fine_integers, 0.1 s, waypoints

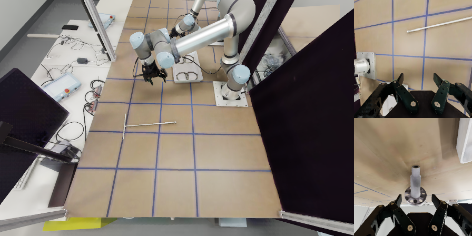R 535 -203 80, 63 -26 -73, 38 93 -1, 88. L 557 435 185, -29 7 -95, 96 5 -29, 88. Camera 454 1085 914, -2 -47 -88, -100 -1 3
53514,-20270,8046,4554,23502,-1881,8760,55671,43483,18519,-19892,-20705,2213,8759

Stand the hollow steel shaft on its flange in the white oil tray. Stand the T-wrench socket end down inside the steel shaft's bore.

53444,-20309,8092,4571,23512,-1806,8760,55874,43642,18526,-19872,-20702,2210,8760
